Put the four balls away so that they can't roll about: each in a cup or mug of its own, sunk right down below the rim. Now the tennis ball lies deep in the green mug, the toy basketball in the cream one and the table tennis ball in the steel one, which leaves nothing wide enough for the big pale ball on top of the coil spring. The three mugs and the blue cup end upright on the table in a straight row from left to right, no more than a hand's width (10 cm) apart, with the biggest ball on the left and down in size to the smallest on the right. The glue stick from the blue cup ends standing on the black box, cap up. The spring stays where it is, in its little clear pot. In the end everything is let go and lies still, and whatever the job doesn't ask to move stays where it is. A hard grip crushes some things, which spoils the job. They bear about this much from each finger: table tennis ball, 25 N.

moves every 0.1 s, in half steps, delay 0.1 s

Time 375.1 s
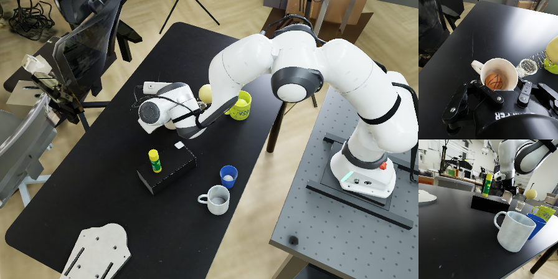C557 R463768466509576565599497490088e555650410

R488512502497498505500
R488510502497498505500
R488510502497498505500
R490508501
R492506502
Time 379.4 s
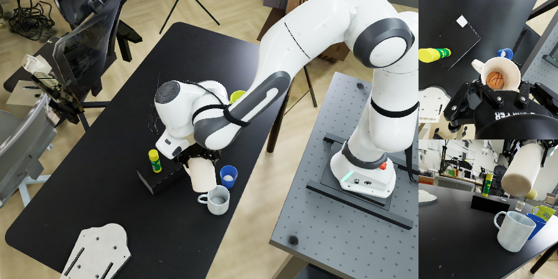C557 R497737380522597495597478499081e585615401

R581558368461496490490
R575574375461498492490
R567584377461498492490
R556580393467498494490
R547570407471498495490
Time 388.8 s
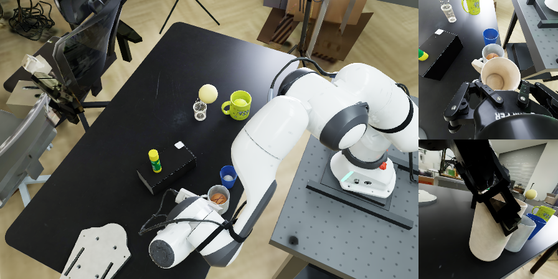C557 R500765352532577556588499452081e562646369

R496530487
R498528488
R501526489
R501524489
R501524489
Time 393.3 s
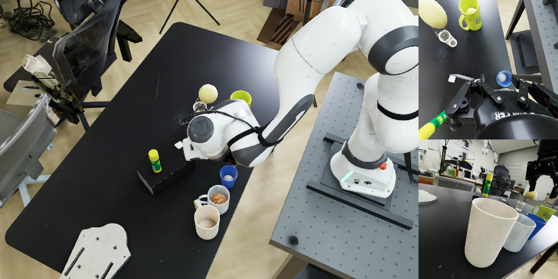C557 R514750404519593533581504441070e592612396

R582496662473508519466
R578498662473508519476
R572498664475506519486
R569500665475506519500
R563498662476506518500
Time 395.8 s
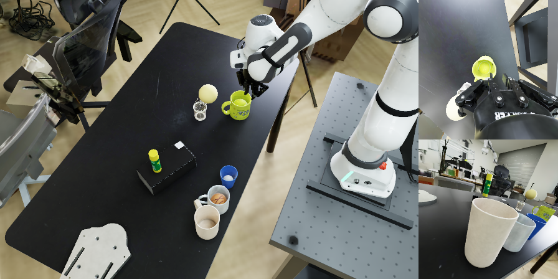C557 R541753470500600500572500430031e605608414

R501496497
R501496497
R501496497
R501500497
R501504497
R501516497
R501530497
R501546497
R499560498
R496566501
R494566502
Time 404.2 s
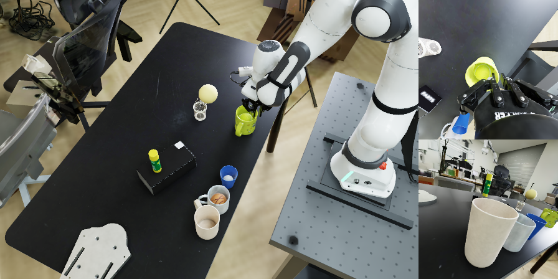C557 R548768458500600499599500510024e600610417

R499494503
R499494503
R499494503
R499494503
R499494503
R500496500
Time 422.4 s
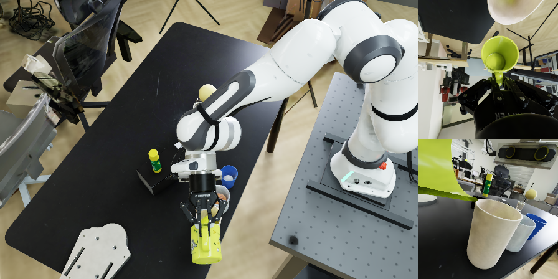C557 R498731319505556417600499505019e581618392

R469542405590516504490
R454554431585518504490
R441562450582520505490
R433572476581522503490
R430580491582522505490
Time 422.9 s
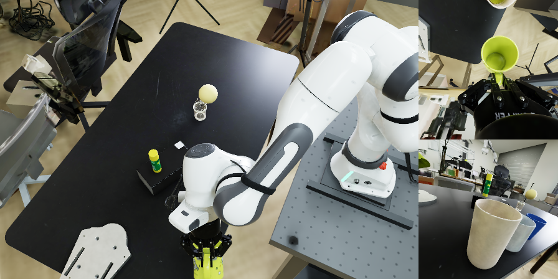C557 R498739306503592460600496498019e586619377

R429586502583522502490
R435588507586520499490
R438590516587518497490
R435592521589516496490
R438592522579514497490
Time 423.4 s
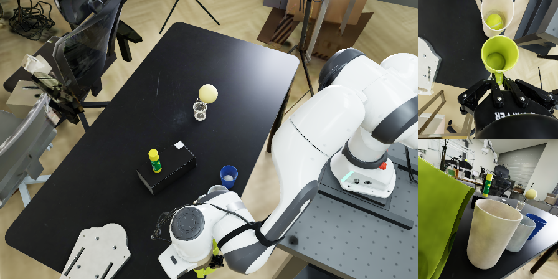C557 R494754311508599512598494484019e579632360

R439594520570510500490
R444586510549506503490
R450578502535502505490
R458560493521500508490
R465542490515498508490
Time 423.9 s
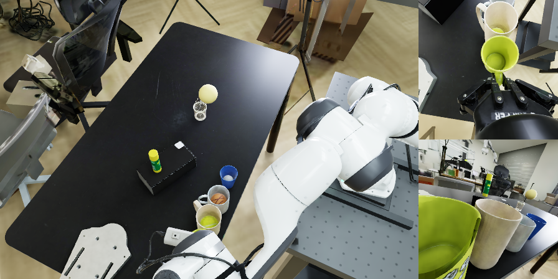C557 R491768315514592537597495476019e572651349

R471524488509496510490
R475514489509496508490
R478506490507496508490
R480508492507496508490
R481508494507496508490
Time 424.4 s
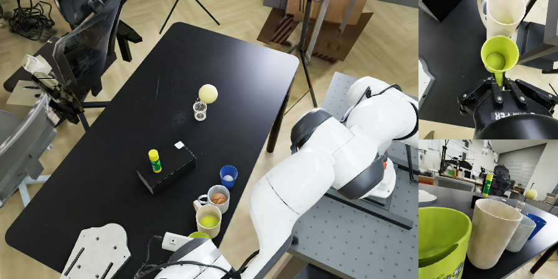C557 R489773315514591540597496476019e570658347

R481506494507496508490
R481506494507494508490
R481506494507494508490
R485506492506496506490
R489504493504498505490
R494504496
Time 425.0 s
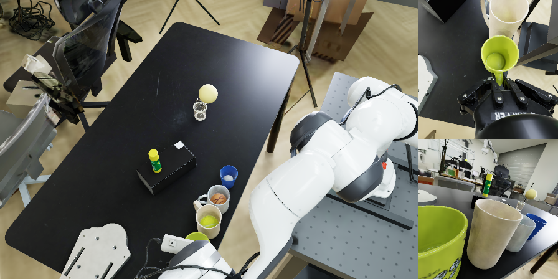C557 R487773315511590542597499477019e570659346

hold
hold
hold
hold
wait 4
R503502501499500498534
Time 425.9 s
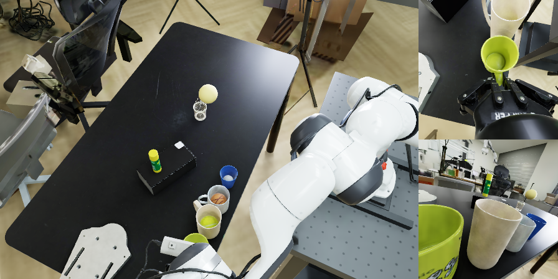C557 R486773314510590543597500477019e570660346

R503502501499500498534
R503502501499500498533
R502500499499500498523
R501498497500500500514
R503496495498498501505
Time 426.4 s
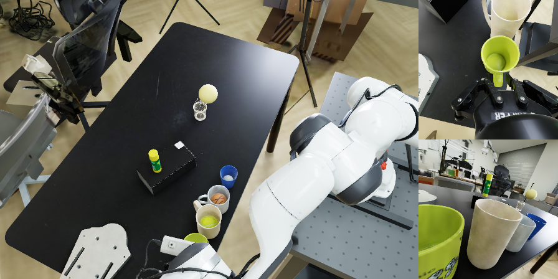C557 R486774315510590543597500477050e570661346

R503496495
R503496495
R503496495
R501496496
R501496497
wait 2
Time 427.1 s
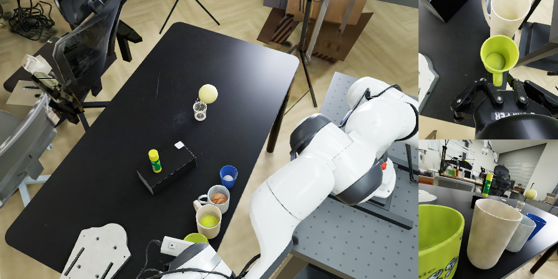C557 R487774314510590543597500477052e570660346

R500498500
R500496500
R500486494
R499474490
R498452486
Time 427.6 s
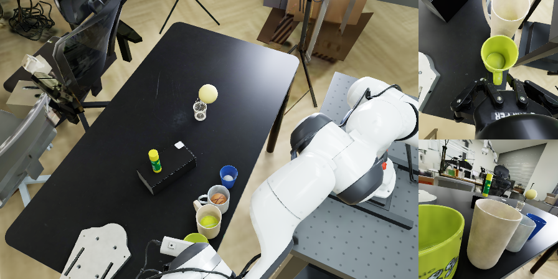C557 R486772313509590542597500478052e570659346

R498432486
R501418516499500498500
R503410547499502496500
R513416603495502497500
R522422651493502498500
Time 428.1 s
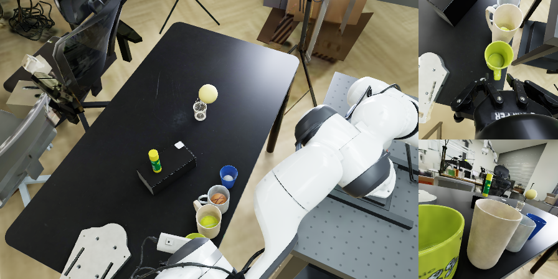C557 R484761313507591540598502478052e572652349

R529430684489502499500
R538436700485500501500
R546446704484500501500
R549454703484500501500
R550464698482500502500
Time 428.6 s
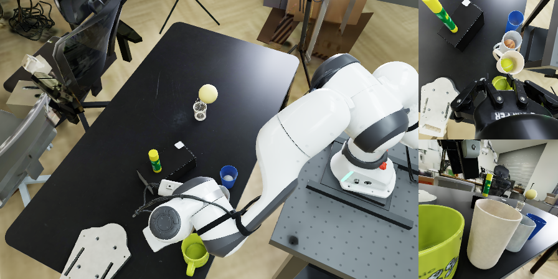C557 R485749345507594534597500477052e577631364

R545472696482500504500
R541476695482498504500
R536478694483498506500
R532480694483500506500
R529478691483500506500
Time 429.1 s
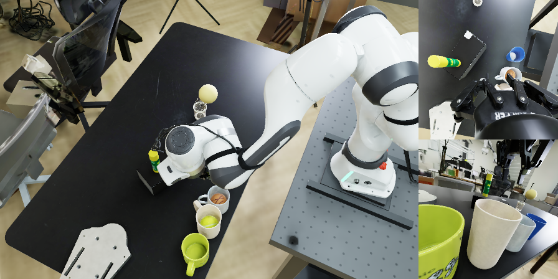C557 R491745383507597524597499478052e585617382

R526478689483500506536
R523478686481502506536
R520480683481502506533
R516480684481502506523
R512480685481502506514
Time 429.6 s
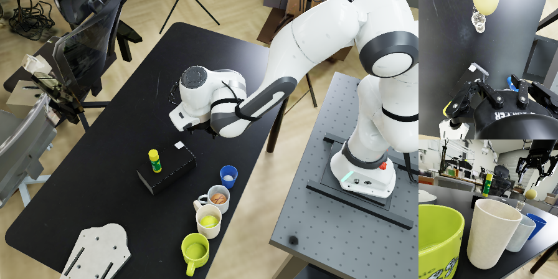C557 R496742420505599516598499478079e591612396

R510480686481502506500
R506480685482502508500
R499478685484502507500
R493480666485502505500
R488486645486502502500
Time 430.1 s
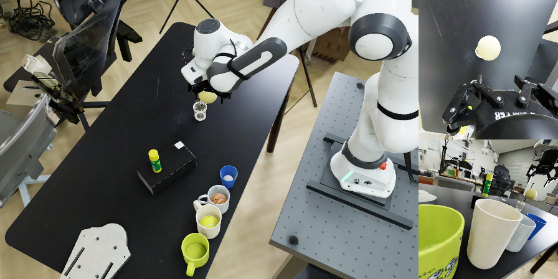C557 R502739455500600506598501478088e592612406

R482494600489500499500
R477500564491500499500
R476504531493500498500
R477504514495500497500
R480502509495502497500
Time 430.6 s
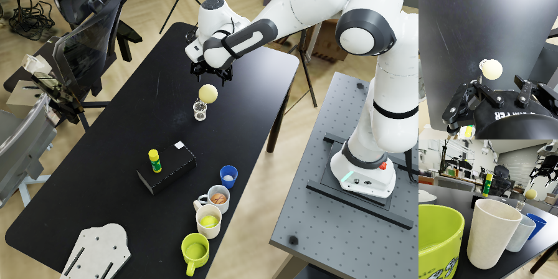C557 R502737471499600502598502478088e589614411

R482500508495502497500
R482500510495502497500
R484500509495502497500
R484500509
R487500511
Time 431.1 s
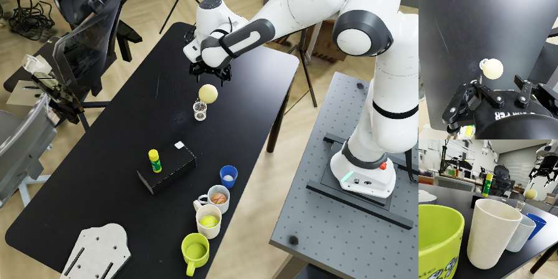C557 R501737471500600501598500478088e588615412

R492500509
R496498506
hold
hold
R503498497
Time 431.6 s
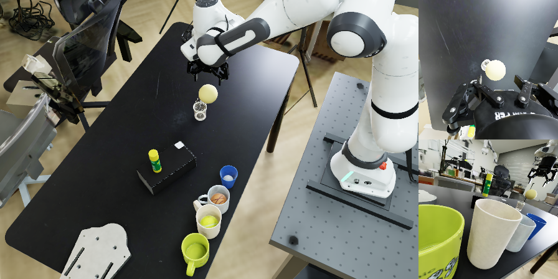C557 R500738472500600500597500478088e586616412

R503498497
R503498497
R503498497
R503498497
R503498497
R503498497
R503502497
R503506497
R503518497
R503532497
R503546497
R497558499
R494562502
R492562507
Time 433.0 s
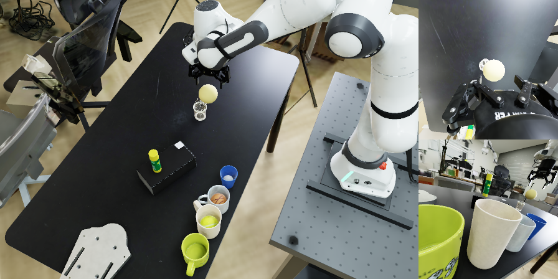C557 R501742471502600499597498478088e585617413

R492554509
R490546509
R490538509
R490534508
R492528507
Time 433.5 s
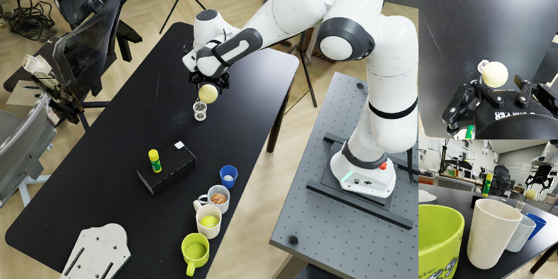C557 R501750471502600499597498478088e581620414

R492522507
R492518507
R492514507
R492512507
R492512507
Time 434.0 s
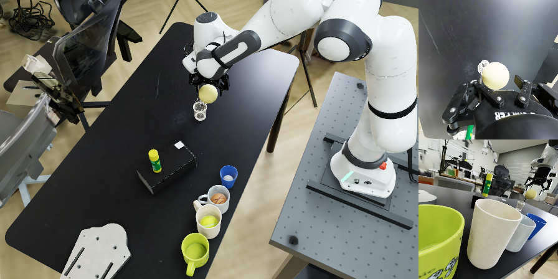C557 R501751471502600499597498478088e580621414

R492512507
R494510506
R497508503
R498504501
hold
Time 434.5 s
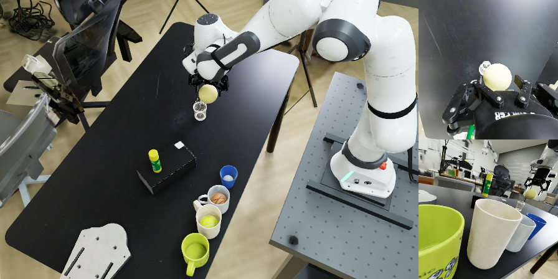C557 R500753472500600500597500478088e579621414

hold
hold
hold
R502498499500500500460
R500498500500500500460
R500498500500500500460
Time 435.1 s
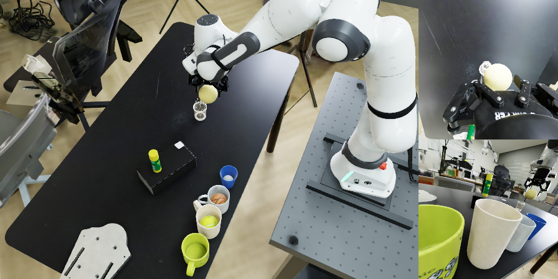C557 R500753472500600500597500478080e579621414

R500498500500500500460
R502498499500500500460
R502498499500500500460
R502498499498500501460
hold
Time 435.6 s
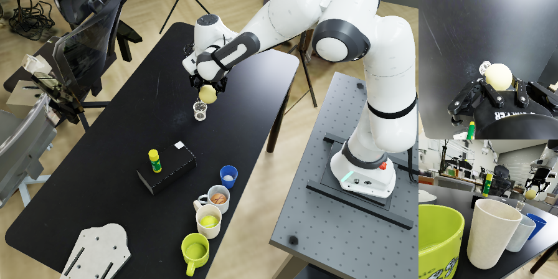C557 R500753472500600500597500478064e579621414

hold
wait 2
R501494497
R501490497
R501474496
R502460493
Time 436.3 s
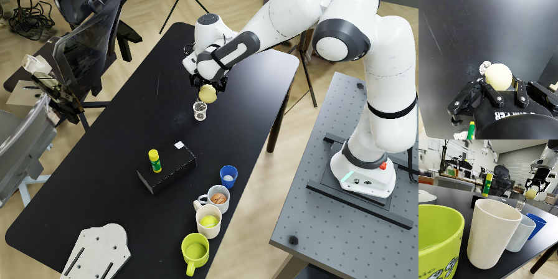C557 R500752472499600500597501478064e580620414

R501444472
R503434453
R504436410
R506444378502502493490
R507456348502502493490
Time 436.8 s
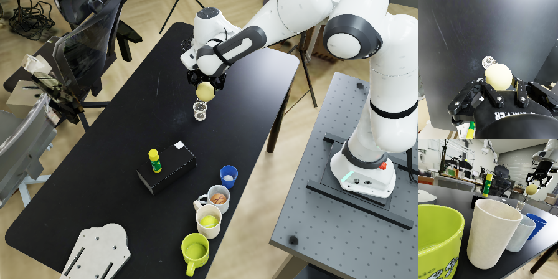C557 R497744466497600499598503479064e585617412

R511464332502504493490
R512472330502504493490
R513476334504504494490
R512482338504504494490
R509486341505504496490
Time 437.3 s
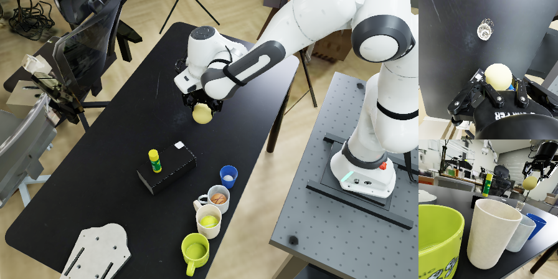C557 R495739433498600498598501479064e592611404

R505490343505504496490
R502492344508504498490
R500494344508504498490
R498494345508504498490
R494494346506506498490
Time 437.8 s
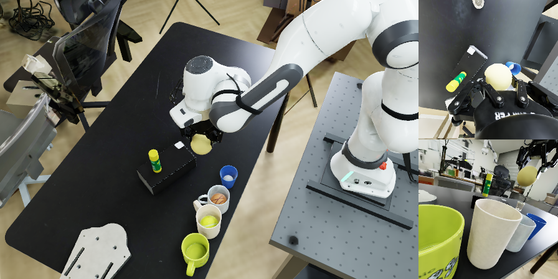C557 R494737400500600497598500480064e596610397

R493494349506506500490
R487494351506506500490
R480494349506504500490
R475496346508504499490
R473502345508504498490
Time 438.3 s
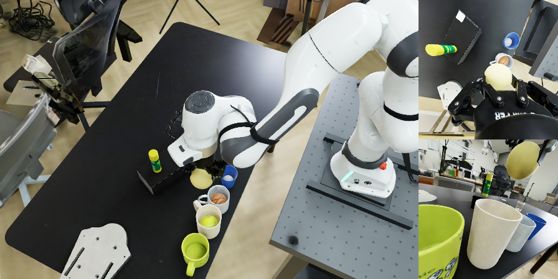C557 R495735369499600497598500480064e596610391

R471516347508506498490
R471526352509506495490
R471552366509506495490
R471574379509504495490
R471588406509504495490
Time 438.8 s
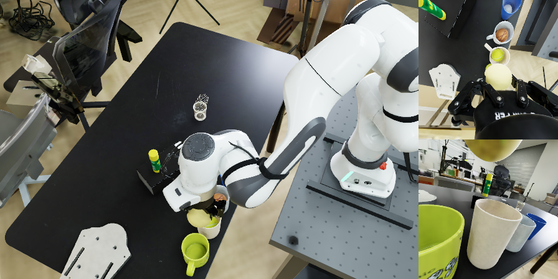C557 R494737339499600496598501480064e590614383

R470596428510504497490
R468578454508504499490
R467560471507504502490
R470536485507504502490
R474520492506504504490
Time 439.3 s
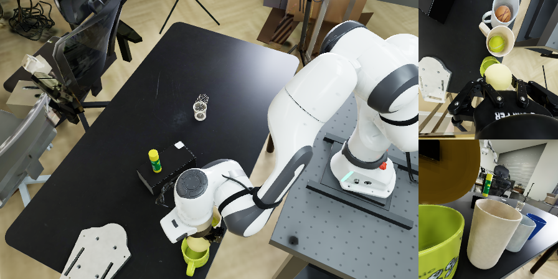C557 R493750327502600498598498480064e581621377

R477512495506504504490
R482510497506504504490
R482510497507504502490
R485510499507504502490
R487510498505504503490
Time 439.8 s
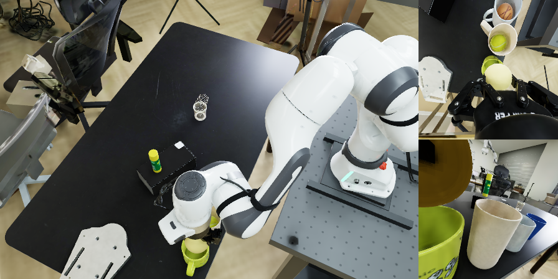C557 R491750327500600498598499479064e580622376

R491510499
R494508502
R495504504
R497500503
hold
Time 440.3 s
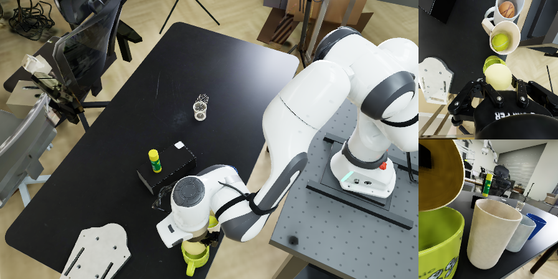C557 R490752326500600500597500477064e579624375

R503496501
R504496501
R504498501
R504498501
R504498501
R503498501
R503498501
R503500501
R503504501
R503518501
R503530501
R503544501
R500554500
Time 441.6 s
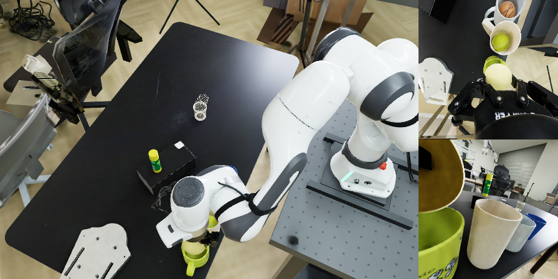C557 R490753327500600500597500477064e578624375

R500556500
R498552501
R497544499
R496536499
R496526499
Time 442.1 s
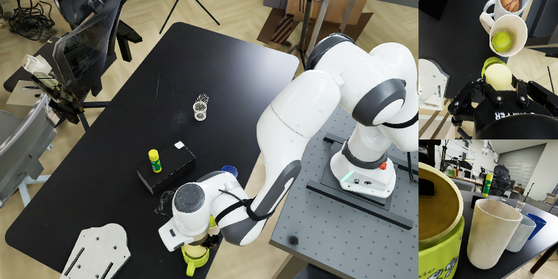C557 R490761327501600500598499478064e575627373

R496518499
R496512499
R496510499
R496510499
R496510499
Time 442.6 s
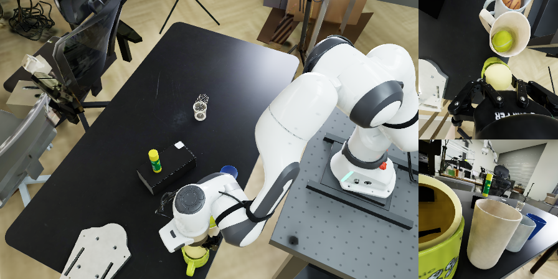C557 R490762327500600500598500478064e574628373

R498508501
R498504501
hold
hold
hold
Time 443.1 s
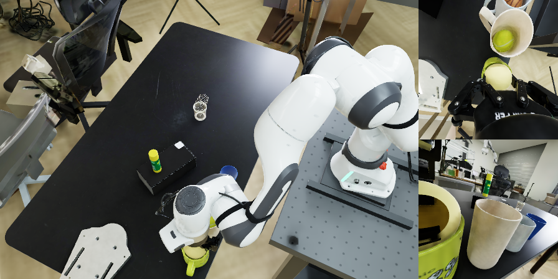C557 R490764327500600500597500478064e574629373

hold
R500498500500500500524
R500498500500500500524
R500498500500500500524
R500498500500500500516
R500498500500500500507
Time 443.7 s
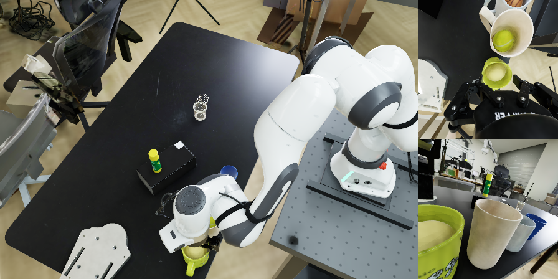C557 R490764327500600500597500478084e574629373

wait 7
R500494500
R500490500
R500470500
R503452501
R505420503
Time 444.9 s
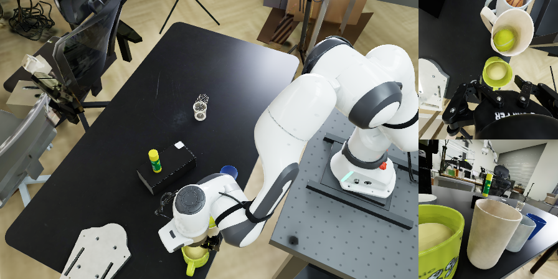C557 R489761326498600500597502477088e575627374

R509394503
R514374504503500495500
R516364505502500493500
R518390505502500493500
R518422505500500494500
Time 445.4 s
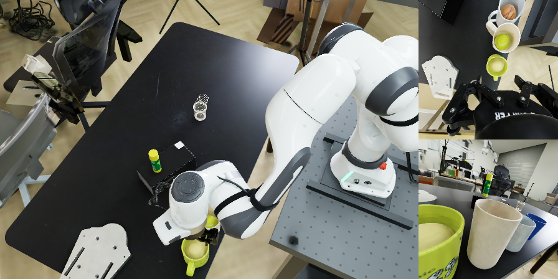C557 R487743326497600500597503477088e581622376

R520462502500500494500
R519490500500500494500
R519504500499500492500
R519506500499500492500
R517506501499500492500
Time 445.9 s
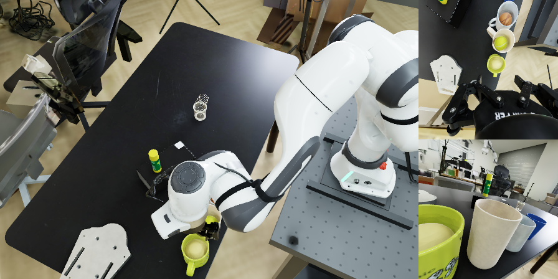C557 R487735327497600500597503477088e585618378

R516506499499500492500
R514504498500500494500
R509504495
R504502494
R501502496
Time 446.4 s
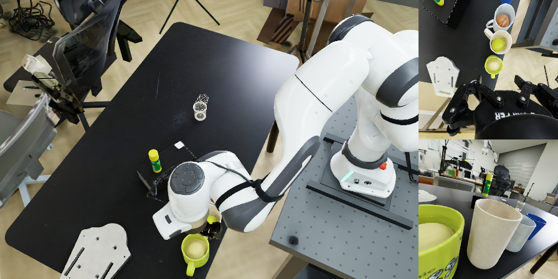C557 R490736327500600501597500477088e585618378

hold
hold
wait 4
R496498499
hold
hold
